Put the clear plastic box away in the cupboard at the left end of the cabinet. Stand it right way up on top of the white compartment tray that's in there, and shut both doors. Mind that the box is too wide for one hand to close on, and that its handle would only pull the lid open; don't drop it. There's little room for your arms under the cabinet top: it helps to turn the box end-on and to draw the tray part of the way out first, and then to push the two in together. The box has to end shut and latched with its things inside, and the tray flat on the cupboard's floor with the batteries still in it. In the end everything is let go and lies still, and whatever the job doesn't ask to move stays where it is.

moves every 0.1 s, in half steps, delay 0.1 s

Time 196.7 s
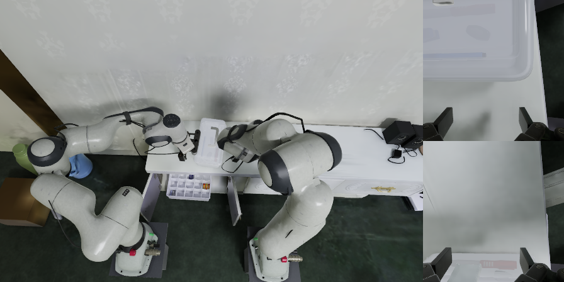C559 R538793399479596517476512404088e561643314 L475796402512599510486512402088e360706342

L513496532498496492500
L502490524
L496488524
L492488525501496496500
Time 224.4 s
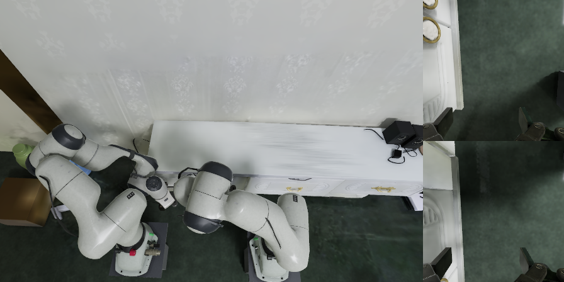C559 R517849348501600510496510401088e503684303 L443849352500599510496510401088e367695346

R501502504
R501502504
R501502504
R501502504
R501502504
R501502504
R501502504
R501502504
R501502504
L504502499
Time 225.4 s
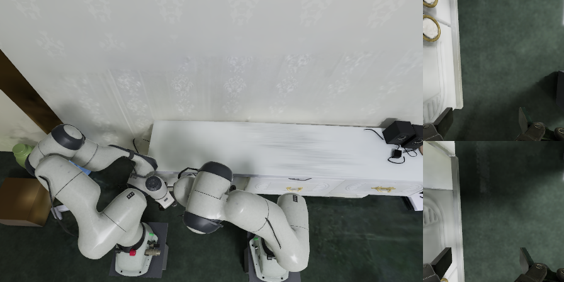C559 R517849348501600510496510401088e503684303 L442849352500599510497510401088e367695346

L504502499
L504502499
L504502501
L504502501
L502502501
L502502501
L502502501
L502502501
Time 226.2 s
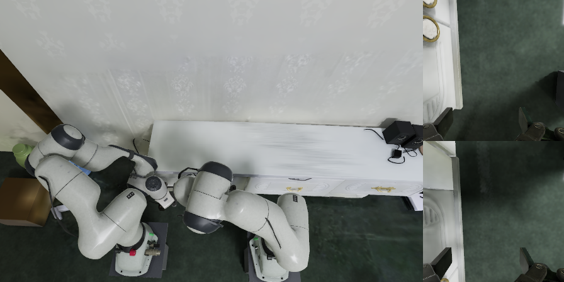C559 R517849349501599510496510401088e503684303 L442849351500599510496510401088e367695346

L502502501
hold
hold
hold
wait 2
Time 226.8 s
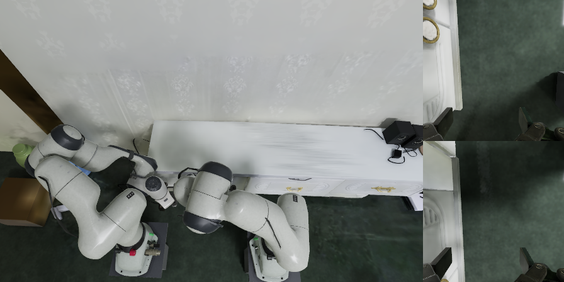C559 R518849349501599510496510401088e503684303 L443849351501599510496510401088e366695346

done
